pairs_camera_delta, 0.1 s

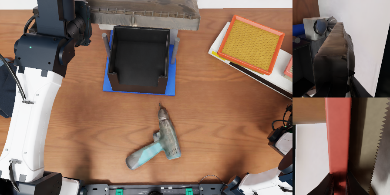R 547 -30 814, 56 -73 40, -7 43 90, 14. L -162 -216 632, 4 -57 82, 4 -82 -57, 20. Camera 898, 1 -35 -94

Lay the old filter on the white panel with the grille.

R: position x=-3 y=+12 z=+24 rotation rx=-2.0 ry=-1.5 rz=+0.1 grip=-14 | L: position x=+1 y=+1 z=+3 rotation rx=-0.2 ry=+0.6 rz=+0.3 grip=-6
